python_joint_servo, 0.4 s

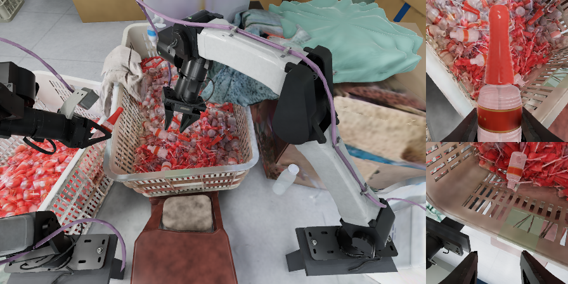R joints 46 143 140 -85 -30 37, 273 85 471, -35 36 -87, 9 -91 -41, 35. L joints 10 71 40 -41 39 34, 255 264 469, 36 -57 -74, -57 -76 31, 29. Camera -77 13 912, 56 -5 -82, -4 -100 3
right.servo_j([0.811, 2.502, 2.441, -1.484, -0.525, 0.653])
right.gripper.move(0.035)
left.servo_j([0.179, 1.232, 0.700, -0.711, 0.679, 0.592])
left.gripper.move(0.029)

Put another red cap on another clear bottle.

right.servo_j([0.844, 2.450, 2.410, -1.428, -0.343, 0.487])
right.gripper.move(0.034)
left.servo_j([0.343, 1.367, 0.763, -0.913, 0.502, 0.592])
left.gripper.move(0.000)
